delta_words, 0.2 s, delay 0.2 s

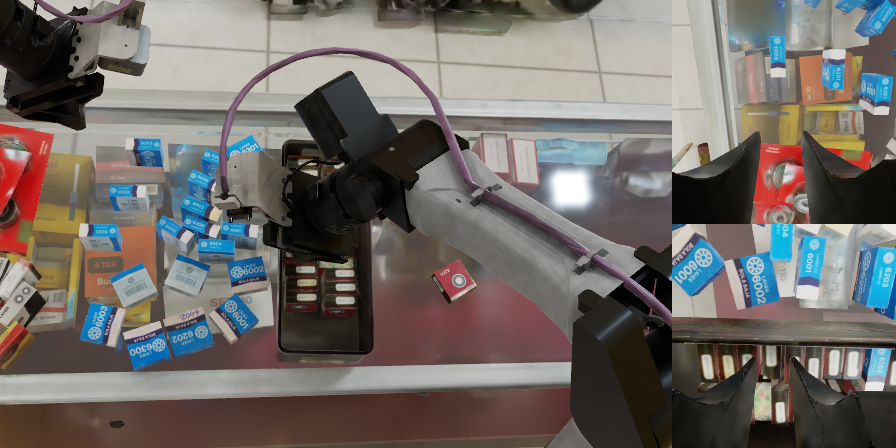R 62 789 290, -51 86 -3, -1 2 100, 25. L -176 724 409, 55 83 0, 2 -1 -100, 30. Camera 853, 12 92 37, 99 -13 0

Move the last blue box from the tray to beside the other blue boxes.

R left 2 up 27 away 6 tipaway 2 tipleft 2 close 2 L right 0 open 1
